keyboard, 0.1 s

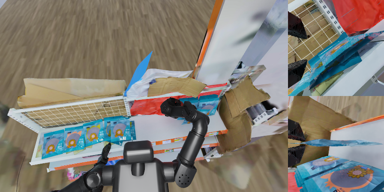R 383 1122 604, 81 58 3, -16 17 97, 11. L -322 1264 376, 13 20 97, -59 80 -9, 46. Camera 1375, -1 83 56, 100 2 0

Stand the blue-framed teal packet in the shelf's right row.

R> d23 f7 w11 i1 l3 x11 L> a9 f5 w2 k2 q3 l3
